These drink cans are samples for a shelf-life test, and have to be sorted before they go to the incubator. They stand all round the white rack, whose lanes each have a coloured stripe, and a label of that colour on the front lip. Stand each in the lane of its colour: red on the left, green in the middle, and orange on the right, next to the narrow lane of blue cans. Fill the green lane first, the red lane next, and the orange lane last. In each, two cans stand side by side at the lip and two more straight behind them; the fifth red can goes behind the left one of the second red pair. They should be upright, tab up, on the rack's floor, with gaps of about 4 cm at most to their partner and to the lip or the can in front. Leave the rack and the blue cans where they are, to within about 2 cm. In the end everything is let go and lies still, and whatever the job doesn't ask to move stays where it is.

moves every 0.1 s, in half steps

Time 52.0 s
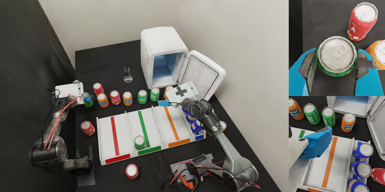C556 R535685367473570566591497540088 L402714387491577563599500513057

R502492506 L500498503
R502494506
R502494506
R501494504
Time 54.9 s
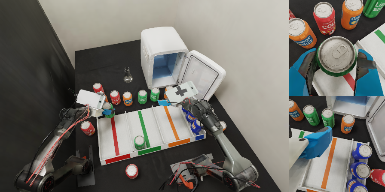C556 R535684368473569567591497540088 L448705362523579557593500462057

L576518461495526504490
L577516466495526504490
L578512473497526502490
L580510479498526501490
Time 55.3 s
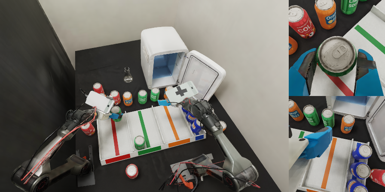C556 R535684368473569567591497540088 L462705356532579552585500448057

L555508490500516503490
L559506487500516503490
L565508483498518501490
L577508478500522503490
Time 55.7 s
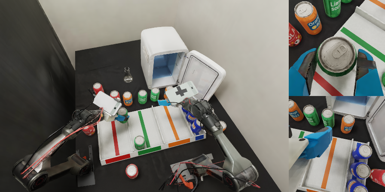C556 R535684368473569567591497540088 L473705353538579549579500439057

L558510483498516501490
L559510482498516501490
L565510480500518503490
L579512474500522503490
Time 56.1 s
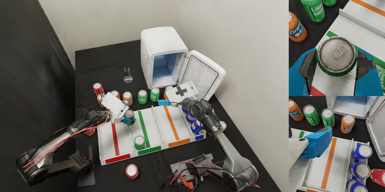C556 R535684368473569567591497540088 L484706349543578544571500430057

L558510483500516503490
L557510482500516503490
L563512477500518503490
L577514468501522502490
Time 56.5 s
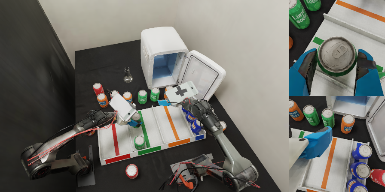C556 R535684368473569567591497540088 L494706345548578540564500423057

L557512479501516502490
L557514476501516502490
L562516469500518503490
L573518461500520503490
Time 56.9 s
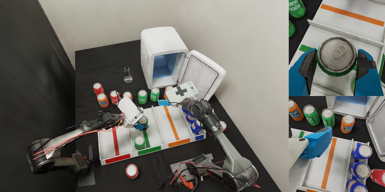C556 R535684368473569567591497540088 L504707340552578535555500417057

L554514471501516502490
L551518468501514502490
L556524462501516502490
L566528451500520503490
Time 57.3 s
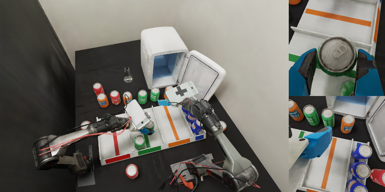C556 R535684368473569567591497540088 L514710334555578530547501412057

L549524465500514503490
R497512515497500500500 L535538467500510503490
R490526530493498498500 L531556465498510504490
R488526530493498498500 L524554472498508504490
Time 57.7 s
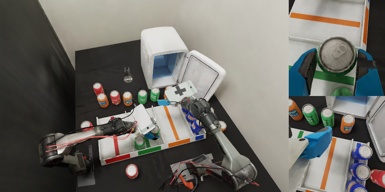C556 R534686370474571566591496541088 L521713328558577526541501409057

R488528540490496497500 L508560481496504505490
R487526548492496499500 L498558491496502505490
R486530557490496500500 L491556492496500508490
R484536558489496499500 L487554490495500509490
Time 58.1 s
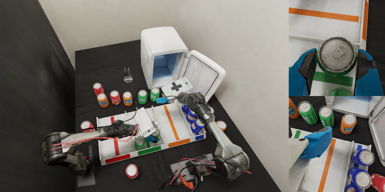C556 R532692377474575561590497543088 L521720327557578525540500408057

R484538558489494499500 L476552486494500512514
R485536559492494499500 L471552482494502515510
R487536558492494499500 L464544480494502515507
R487536558490494500500 L451546472492502519500
